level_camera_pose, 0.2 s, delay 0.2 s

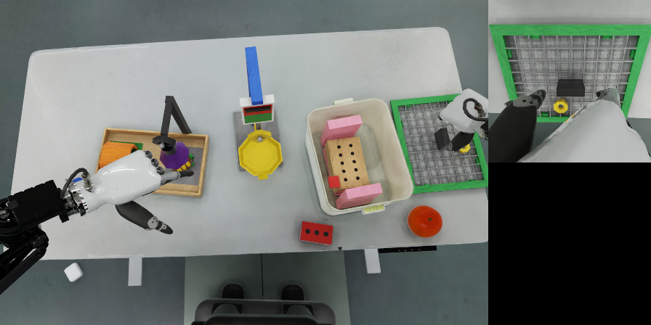R 437 845 322, 13 99 1, -8 0 100, 63, tips 42 84 228, 51 165 223, 11 109 168, -6 123 161, -22 138 155. L -177 710 145, 57 81 -13, 36 -10 93, 91, tips -66 62 229, -74 177 215, -16 105 170, 1 120 164, 17 134 159. Camera 869, -5 96 29, 100 5 0
R609711330513599501492500600063t500500500i500500500m500500500r500500500l500500500 L456677286557581487536490593091t500500500i500500500m500500500r500500500l500500500

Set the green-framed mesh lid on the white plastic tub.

R610715330513599501491500600066t499501500i499499500 L456678286557581487536490593094t501500500
